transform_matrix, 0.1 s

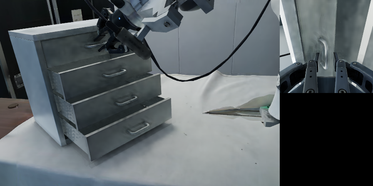R 570 116 293, 81 -31 -50, -43 27 -86, 31. Camera 243 750 409, 30 -88 -38, -95 -29 -8
matrix: -0.403 -0.426 0.810 0.570 -0.911 0.273 -0.310 0.116 -0.089 -0.863 -0.498 0.293; gripper: 0.031

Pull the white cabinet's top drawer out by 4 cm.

matrix: -0.400 -0.425 0.812 0.574 -0.912 0.275 -0.306 0.116 -0.093 -0.862 -0.498 0.291; gripper: 0.032
